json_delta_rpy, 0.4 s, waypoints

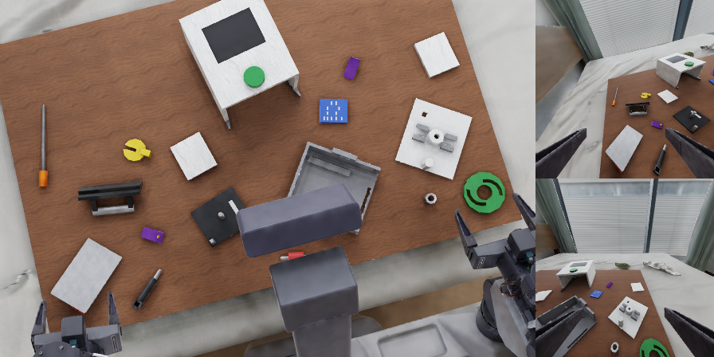R 146 -339 263, 91 -1 -42, -1 -100 0, 95. L 183 331 285, 77 -1 -63, -15 -97 -17, 95. Camera 136 39 1342, 15 -4 -99, -28 -96 0

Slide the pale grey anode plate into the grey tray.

{"left": {"position": {"x": 49.9, "y": 4.5, "z": -41.0}, "rotation": {"roll": 7.7, "pitch": 25.4, "yaw": -12.2}}}
